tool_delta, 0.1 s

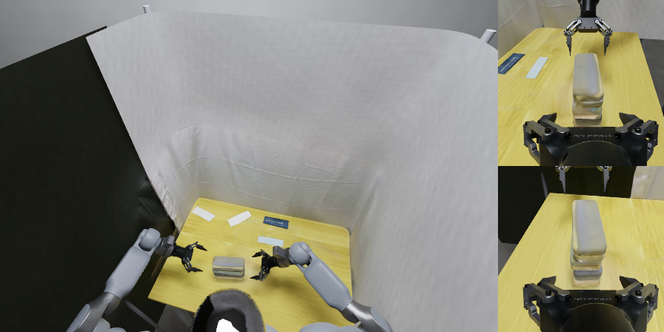R 18 1181 460, -72 69 7, 11 0 99, 102. L -209 1156 482, 81 59 -5, -6 0 -100, 102. Camera 1294, 1 71 71, 100 -1 0

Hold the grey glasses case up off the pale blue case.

R505500511500500500500 L512501525501500499495
